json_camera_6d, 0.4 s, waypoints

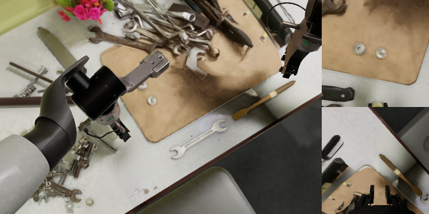R 282 -99 903, 0 25 97, -24 94 -24, 22. L -106 45 920, 2 26 96, 71 68 -19, 24. Camera 941, 0 -25 -97
{"right": {"position": [0.282, -0.099, 0.903], "rotation": [0.970, 0.235, -0.056, -0.242, 0.940, -0.241], "gripper": 0.022}, "left": {"position": [-0.106, 0.045, 0.920], "rotation": [0.703, -0.689, 0.176, 0.711, 0.675, -0.195], "gripper": 0.024}}

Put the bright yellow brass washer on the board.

{"right": {"position": [0.282, -0.098, 0.903], "rotation": [0.971, 0.235, -0.055, -0.241, 0.940, -0.241], "gripper": 0.022}, "left": {"position": [-0.106, 0.041, 0.912], "rotation": [0.708, -0.684, 0.177, 0.706, 0.684, -0.183], "gripper": 0.012}}
